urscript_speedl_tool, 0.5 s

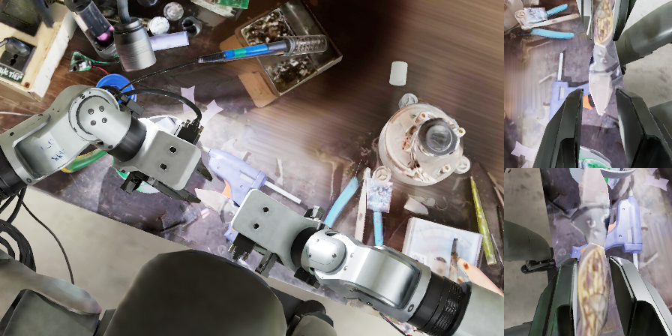R 7 893 65, -53 79 29, 52 3 86, 22. L -64 864 109, 64 66 -38, -50 -2 -87, 24. Camera 1017, 0 99 15, 100 0 0

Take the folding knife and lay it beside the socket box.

speedl(in_tool([0.006, -0.001, -0.002, 0.01, 0.00, -0.02]), a=5) # right
rq_move(255) # right
speedl(in_tool([0.005, 0.000, 0.006, -0.02, 0.00, 0.01]), a=5) # left
rq_move(183) # left
